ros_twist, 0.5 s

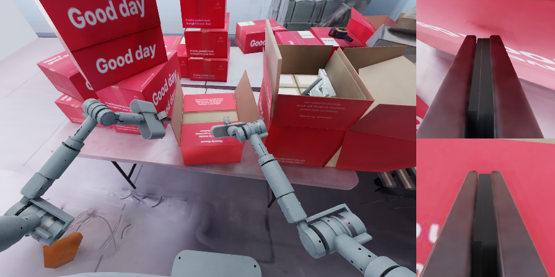R 751 2 196, 73 18 -66, 25 -97 1, 0. L 684 249 291, 66 -34 -67, -74 -48 -48, 0. Base. Head 6 50. Camera 125 5 861, 63 8 -77, 9 -100 -3

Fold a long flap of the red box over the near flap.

right_twist: {linear: {x: 0.000, y: 0.000, z: 0.000}, angular: {x: 0.00, y: 0.00, z: 0.00}}
right_gripper: {position: 0.000}
left_twist: {linear: {x: 0.012, y: -0.065, z: 0.007}, angular: {x: 0.03, y: 0.06, z: -0.01}}
left_gripper: {position: 0.000}
cmd_vel: {linear: {x: 0.000, y: 0.000}, angular: {z: 0.000}}
head: {pan: 0.00, tilt: 0.00}
